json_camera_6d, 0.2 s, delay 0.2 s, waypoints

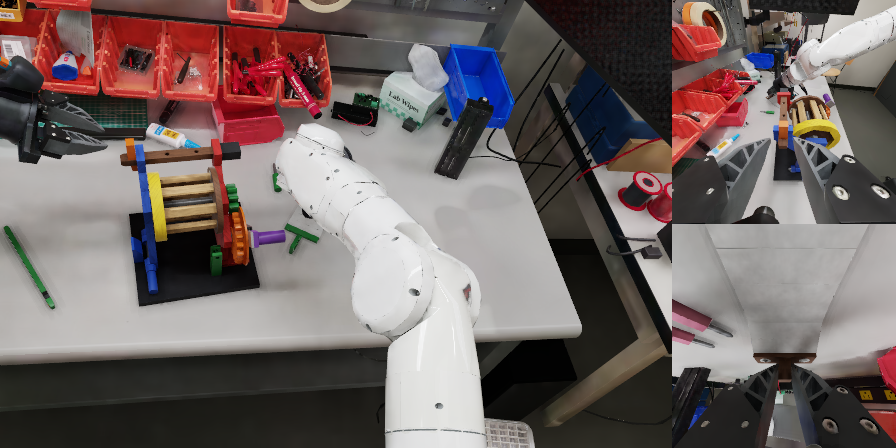R 7 -126 1127, 14 -10 99, -91 -40 9, 13. L -341 -121 812, 73 20 66, 29 78 -55, 26. Camera 858, 18 -58 -79
{"right": {"position": [0.007, -0.126, 1.127], "rotation": [-0.387, 0.911, 0.147, -0.911, -0.402, 0.090], "gripper": 0.013}, "left": {"position": [-0.341, -0.121, 0.812], "rotation": [0.626, -0.588, -0.512, 0.285, 0.784, -0.552], "gripper": 0.026}}

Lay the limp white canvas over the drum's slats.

{"right": {"position": [0.011, -0.153, 1.054], "rotation": [-0.396, 0.905, 0.154, -0.907, -0.412, 0.091], "gripper": 0.000}, "left": {"position": [-0.341, -0.120, 0.811], "rotation": [0.618, -0.592, -0.518, 0.287, 0.782, -0.553], "gripper": 0.026}}
